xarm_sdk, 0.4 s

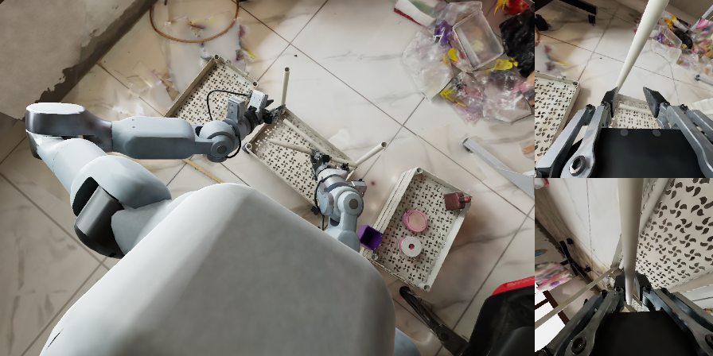R 385 19 171, 47 48 -74, -73 -25 -63, 17. L 450 200 233, 79 -17 -59, 1 -95 30, 45. Camera 91 18 1181, 14 8 -99, 52 -85 0
right.set_servo_cartesian([385.3, 19.1, 171.3, -139.6, 13.5, -59.6])
right.set_gripper_position(142)
left.set_servo_cartesian([450.4, 200.0, 233.1, 153.2, -48.8, 21.6])
left.set_gripper_position(381)

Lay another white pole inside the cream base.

right.set_servo_cartesian([402.3, 40.6, 133.5, -146.8, 23.0, -75.0])
right.set_gripper_position(2)
left.set_servo_cartesian([450.6, 217.8, 243.8, 171.4, -60.3, -0.9])
left.set_gripper_position(383)
